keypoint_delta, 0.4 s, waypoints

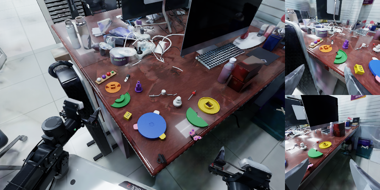R 318 521 182, 34 5 94, 93 11 -34, 88. L -235 544 400, 34 15 93, 94 1 -34, 88. Camera 654, 0 75 66, 100 0 0

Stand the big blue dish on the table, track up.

L511474507515558459530545490
